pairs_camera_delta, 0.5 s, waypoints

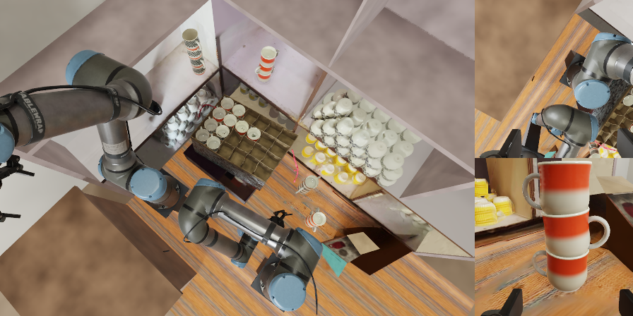R 314 364 1485, 96 -4 27, 12 95 -28, 87. L -471 82 586, 17 29 94, 11 -95 28, 87. Camera 1603, 0 -28 -96

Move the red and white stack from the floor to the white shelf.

R: position x=+73 y=+7 z=+37 rotation rx=+0.1 ry=+0.8 rz=-0.3 grip=+1 | L: position x=+0 y=+0 z=+0
